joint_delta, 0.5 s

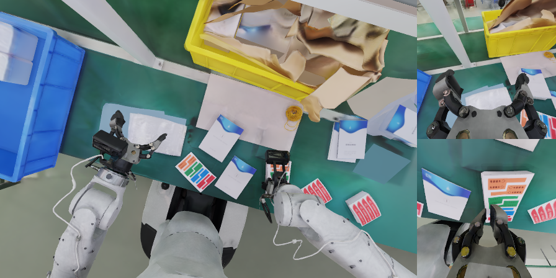R joints -25 -32 -3 -122 -14 55 66, 255 -198 51, 1 -1 -100, 23 -97 1, 7. L joints 128 -78 -93 -136 79 -3 -16, 349 237 207, 94 -16 -29, -17 -98 -1, 120. Camera 408 65 782, -10 -1 -100, 28 -96 -1

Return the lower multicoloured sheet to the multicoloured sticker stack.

R493495499506500500493529
